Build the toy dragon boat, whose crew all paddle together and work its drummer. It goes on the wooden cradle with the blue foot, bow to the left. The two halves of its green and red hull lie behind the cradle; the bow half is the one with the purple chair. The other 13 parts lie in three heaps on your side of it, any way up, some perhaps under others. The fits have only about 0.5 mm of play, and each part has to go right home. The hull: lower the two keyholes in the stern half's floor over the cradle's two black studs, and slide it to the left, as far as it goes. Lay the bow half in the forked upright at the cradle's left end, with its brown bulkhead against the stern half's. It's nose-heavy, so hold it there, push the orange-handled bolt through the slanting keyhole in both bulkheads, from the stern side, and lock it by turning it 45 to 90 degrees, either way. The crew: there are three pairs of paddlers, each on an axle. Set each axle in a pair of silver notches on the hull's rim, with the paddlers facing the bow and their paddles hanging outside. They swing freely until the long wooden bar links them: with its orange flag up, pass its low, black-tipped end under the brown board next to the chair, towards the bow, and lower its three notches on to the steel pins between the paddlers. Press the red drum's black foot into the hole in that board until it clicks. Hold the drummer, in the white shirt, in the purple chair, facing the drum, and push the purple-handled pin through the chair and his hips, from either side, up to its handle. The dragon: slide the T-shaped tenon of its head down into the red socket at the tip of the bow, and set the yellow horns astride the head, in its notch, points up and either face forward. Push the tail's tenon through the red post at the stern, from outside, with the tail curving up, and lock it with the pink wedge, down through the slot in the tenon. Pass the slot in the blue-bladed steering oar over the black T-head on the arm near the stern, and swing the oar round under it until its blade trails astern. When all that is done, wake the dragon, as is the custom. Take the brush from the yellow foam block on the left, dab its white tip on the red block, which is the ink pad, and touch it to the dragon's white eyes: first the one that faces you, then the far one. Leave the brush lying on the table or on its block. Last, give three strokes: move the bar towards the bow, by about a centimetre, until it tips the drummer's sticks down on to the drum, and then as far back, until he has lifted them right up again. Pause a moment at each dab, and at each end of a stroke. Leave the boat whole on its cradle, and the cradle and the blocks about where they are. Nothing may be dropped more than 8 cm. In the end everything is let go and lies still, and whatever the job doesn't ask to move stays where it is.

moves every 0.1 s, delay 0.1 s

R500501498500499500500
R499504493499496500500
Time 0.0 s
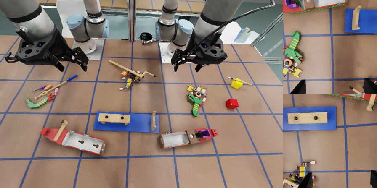C560 R439598329510599505401510502089 L552599335502600501400502499088

R498510485499491500500
R496517474498486500500
R494524463497480501500
R492532454496474501500
R491539446496469501500
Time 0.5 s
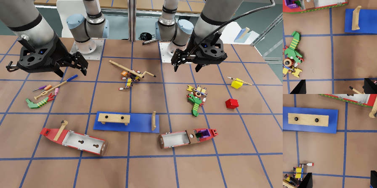C560 R438602324510599505401510491089 L552599335502600501400502499088

R490547439496465502500
R489554435496461502500
R487561432495459502500
R486567431495457502500
R486571431496456502500
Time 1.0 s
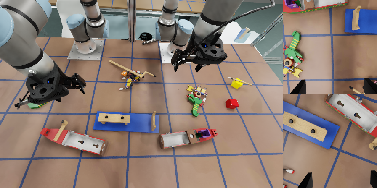C560 R435616306507600503411507455089 L552599335502600501400502499088

R486575434496455502500
R486576437497455502500
R486577442497457503500
R486575447497459503500
R487571453498462503500
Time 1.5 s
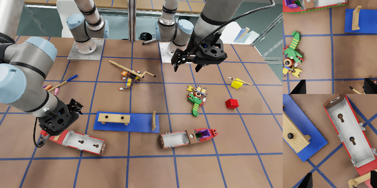C560 R430641285503600502444503417089 L552599335502600501400502499088

R488565460498466502500
R490557467499471502500
R492547474499477501500
R494534481499483501500
R496522488499489501500
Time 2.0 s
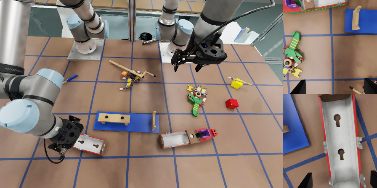C560 R427657275501600501470501405089 L552599335502600501400502499088

R497513493500494501500
R498507496500497500500
R499503498
R500502499
hold
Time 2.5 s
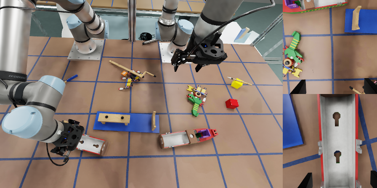C560 R426661273500600500477501403089 L552599335502600501400502499088

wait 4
R500505500
R499511500
R499517500
R499522501
R499524501
R500524502
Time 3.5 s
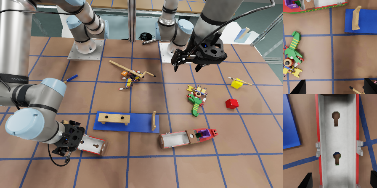C560 R426665272500600500477500403089 L552599335502600501400502499088

R500521502
R500520502
R500518501
R500517501
R500516501
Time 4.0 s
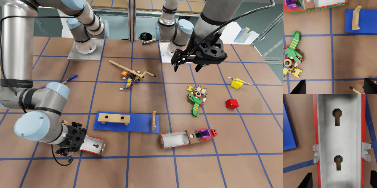C560 R426671273500600500477500403089 L552599335502600501400502499088

R500513501
R500511501
R500508501
R500505501
R500503502500500501460
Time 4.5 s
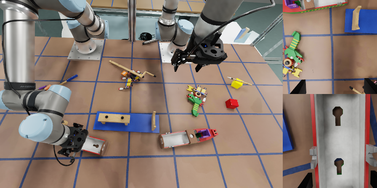C560 R426674272500600500477500403089 L552599335502600501400502499088

R500502502500500501460
R500501502500500501460
R500501501
R500500501500500500460
R500500500500500500460
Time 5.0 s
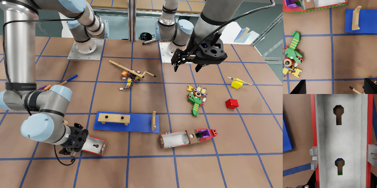C560 R426675273500600500477500403071 L552599335502600501400502499088

R500500500500500500460
R500500500500500500460
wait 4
R500498500
R500496500
R500490500
R500484500
R500478500
R500476498
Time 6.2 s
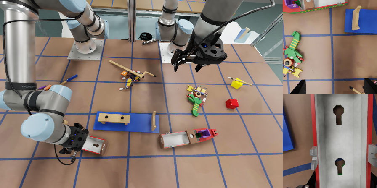C560 R426674273500600501477501403071 L552599335502600501400502499088

R500480498
R500485498
R500489498
R500492498
R500494498
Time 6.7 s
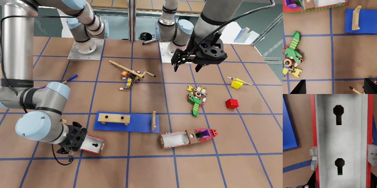C560 R426670273500600501477501403071 L552599335502600501400502499088

R500495498
R500496499
R500498499
hold
hold
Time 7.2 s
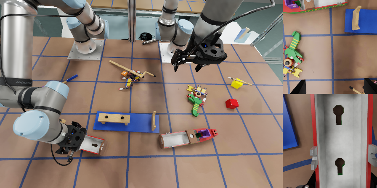C560 R426668273500600500477500403071 L552599335502600501400502499088

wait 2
R522486516501497500490
R567453554501489500490
R607424596501482500490
R597431589500483500490
R572448571500487500490
R558458565500489501490
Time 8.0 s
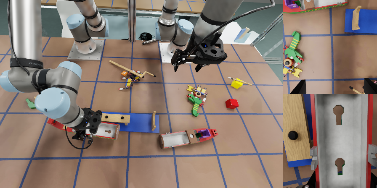C560 R445655288500600500488500401071 L552599335502600501400502499088

R537473545500493501490
R525482531500495501490
R514490519
R507495510
R503498506
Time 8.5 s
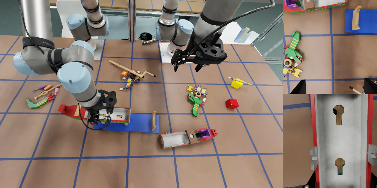C560 R457646301499600500495500400071 L552599335502600501400502499088

R501499503
hold
hold
hold
hold
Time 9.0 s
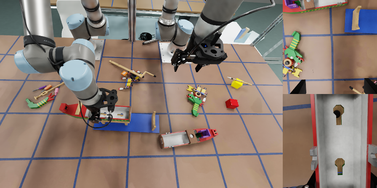C560 R457646302499600500496500400071 L552599335502600501400502499088

hold
R500506499
R500510499
R500511499
R500514500
R500515500
R500515500
R500513500
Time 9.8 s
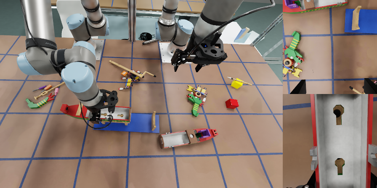C560 R457648302499600500496500400071 L552599335502600501400502499088

R500512500
R500511500
R500511500
R500511500
R500511500
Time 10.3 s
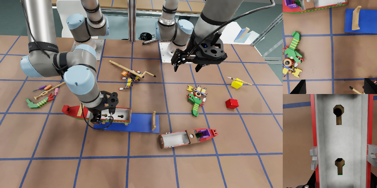C560 R457652302499600500496500400071 L552599335502600501400502499088

R500510500
R500509500
R500507500
R500507500
R500507500
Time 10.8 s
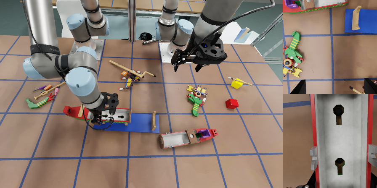C560 R457654302499600500496500400071 L552599335502600501400502499088

R500506500
R500506500
R500506500
R500506500
R500506500
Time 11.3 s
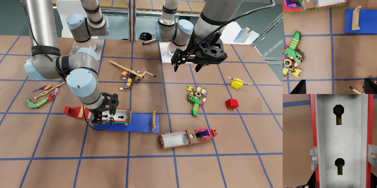C560 R457655302499600500496500400071 L552599335502600501400502499088

R500506500
R500506500
R500506500
R500506500
R500507500
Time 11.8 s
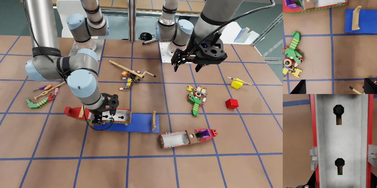C560 R457656302499600500496500400071 L552599335502600501400502499088

R500506499
R500505499
R500504500
R500503500
R500503500
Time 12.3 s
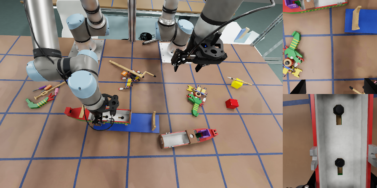C560 R457657302499600500496500400071 L552599335502600501400502499088

R499503500
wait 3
R502501500
R504501500
R505501500
R506501500
R507500500
R508500501
R500500500
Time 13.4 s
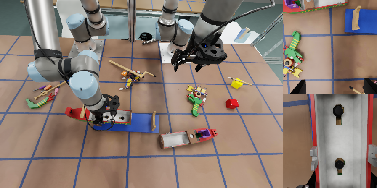C560 R458657302499600500496500400071 L552599335502600501400502499088

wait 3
R499500501
R498500501
R498500501
R498500501
R498500501
R498500501
R498500501
R498500501
R498500501
R498500501
R498500501
R498500501
R498500501
R498500501
R498500501
R498500502
R497499502
R497499502
R497500502
R498500502
R498500502
R499500502
R499499502
R499499501
R499499501
R499500501
R499500501
R499500501
R499499501
hold
R500500501
R501500501
R502500501
R503500501
R504500501
R505500501
R506500501
R506500501
R506500501
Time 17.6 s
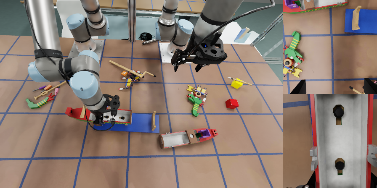C560 R459657302499600500496500400071 L552599335502600501400502499088

R506500501
R506500501
R506500501
R505500501
R505500501
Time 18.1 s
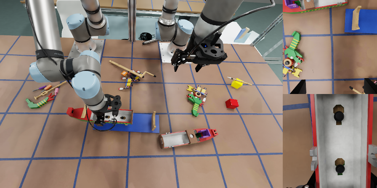C560 R460658302499600500496500400071 L552599335502600501400502499088

R505500501
R505500501
R505500501
R505500501
R505500501
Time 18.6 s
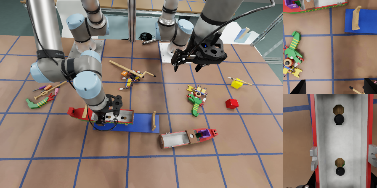C560 R461658302499600500496500400071 L552599335502600501400502499088

R504500501
R503500501
R502500501
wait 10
R502500501
R503500501
R503500501
R503500501
R502500501
R502500501
hold
hold
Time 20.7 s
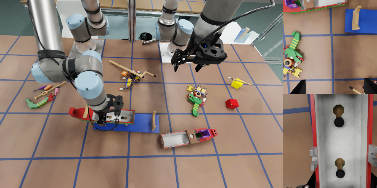C560 R462658302499600500496500400071 L552599335502600501400502499088

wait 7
R502500501500500500514
R502500501500500500514
R502500501500500500514
R502500501500500500514
R502500501500500500514
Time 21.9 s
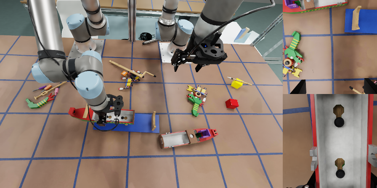C560 R462658302499600500496500400085 L552599335502600501400502499088

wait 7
R499497500
R500494500
R500488500
R500482499
R500477498
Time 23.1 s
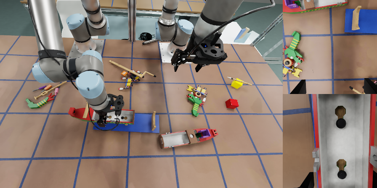C560 R462657302499600500496500400085 L552599335502600501400502499088

R500475498
R500474498
R501473499
R501475499
R501481499
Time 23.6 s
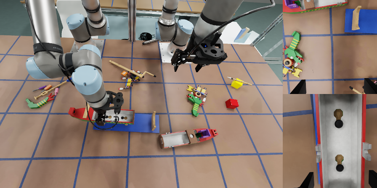C560 R463650302499600500496500400085 L552599335502600501400502499088

R500486499
R500491499
R500494499
R500496499
R500497499
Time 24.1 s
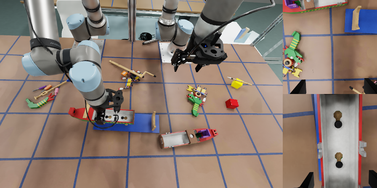C560 R463647302499600500496500400085 L552599335502600501400502499088

R500498499
hold
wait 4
R500494500
R500488500
R500482500
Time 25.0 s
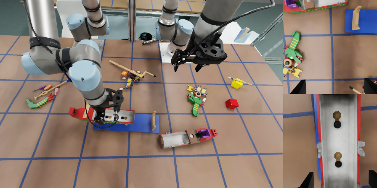C560 R463646302499600500496500400085 L552599335502600501400502499088

R500479500
R500477500
R500476500
R500476501
R500478501
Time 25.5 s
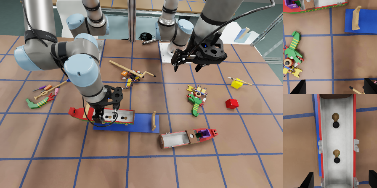C560 R463640302499600500496500400085 L552599335502600501400502499088

R500484501
R500490501
R500495501
R500498501
hold
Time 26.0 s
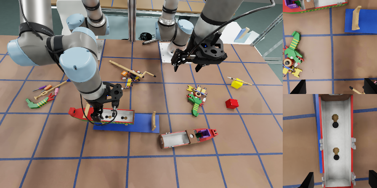C560 R463635302499600500496500400085 L552599335502600501400502499088

hold
R495501500500502500500
R479504499500509500500
R454508499500518500500
R424514501500530500500
R396519506500542499500
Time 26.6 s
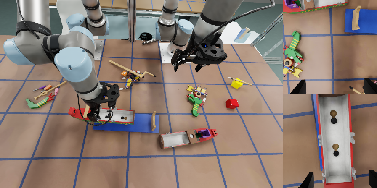C560 R456636302499600500486500401085 L552599335502600501400502499088

R371524515500554499500
R394520514500545499500
R382523525500552499500
R373527538500558499500
R398522534500548499500
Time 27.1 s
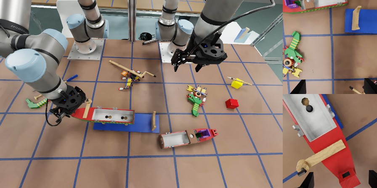C560 R422642306500600500440500420085 L552599335502600501400502499088

R387526548500556499500
R384529562499562499500
R408524553499550499500
R404527567499557499500
R408529577500561499500
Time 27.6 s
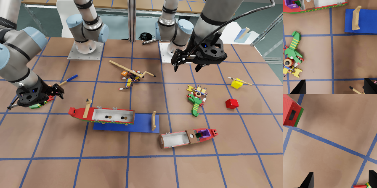C560 R389649321501600500406501466085 L552599335502600501400502499088

R409532589500566499500
R431526572500553499500
R440526575500552499500
R450525572500550499500
R457524571499548499500
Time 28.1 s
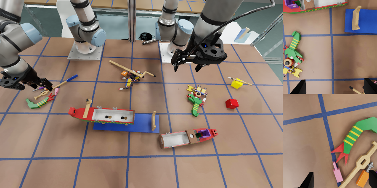C560 R366657344501600499403501524085 L552599335502600501400502499088

R466521563499543499500
R476517549499533499500
R485511533500522500500
R492507519500513500500
R496504510500506500500
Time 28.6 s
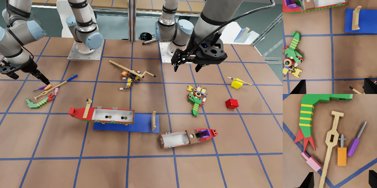C560 R358662359501600498417502556085 L552599335502600501400502499088

R498503505500503500500
R499502503
R500502502
hold
hold
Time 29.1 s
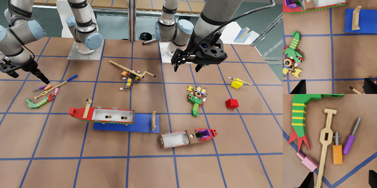C560 R357662360501600498420502560085 L552599335502600501400502499088

hold
hold
hold
R500505499501499501460
R500511499501499501460
R501517499502499502460
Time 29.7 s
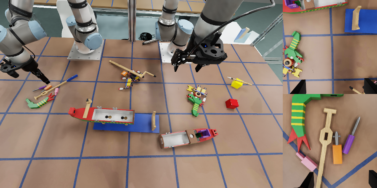C560 R357663361501600498420502560085 L552599335502600501400502499088

R501521500502499502490
R501523500503499502460
R501523500502499502467
R501520500502499502481
R501519500501499501481
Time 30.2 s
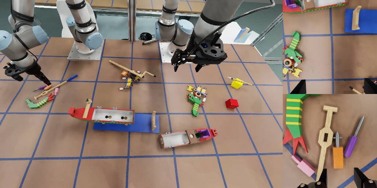C560 R357669360499600500419499559040 L552599335502600501400502499088

R501517500501500501487
R500517500
R500516501
R500513501
R500510501
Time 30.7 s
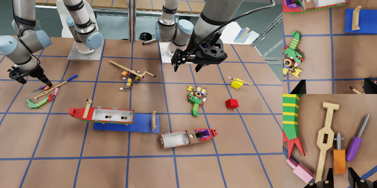C560 R357674360498600501419498559026 L552599335502600501400502499088

R500508500
R500506500
R500504500
R501503500500500500474
R501502500500500500474
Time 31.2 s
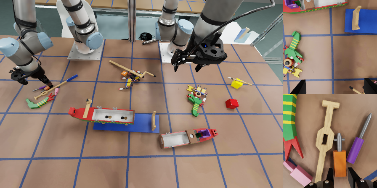C560 R357676360498600501419498559026 L552599335502600501400502499088

R501501500500500500474
hold
R500500500501499500481
R500500501501499500481
R500500501501500500481
hold
